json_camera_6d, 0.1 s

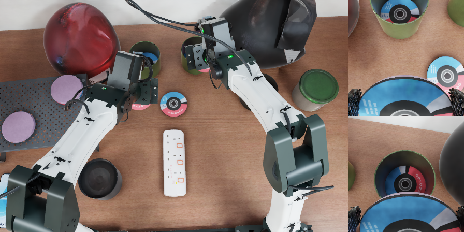R 94 -197 870, -14 -36 92, 97 -21 6, 87. L -105 -83 835, 10 -21 97, 99 6 -8, 87. Camera 909, -1 -36 -93
{"right": {"position": [0.094, -0.197, 0.870], "rotation": [-0.176, -0.906, -0.384, 0.975, -0.215, 0.059], "gripper": 0.087}, "left": {"position": [-0.105, -0.083, 0.835], "rotation": [0.042, -0.975, -0.218, 0.995, 0.062, -0.084], "gripper": 0.087}}

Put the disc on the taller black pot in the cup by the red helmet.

{"right": {"position": [0.091, -0.196, 0.869], "rotation": [-0.107, -0.907, -0.407, 0.990, -0.136, 0.043], "gripper": 0.072}, "left": {"position": [-0.111, -0.153, 0.857], "rotation": [0.077, -0.928, -0.364, 0.993, 0.104, -0.056], "gripper": 0.072}}
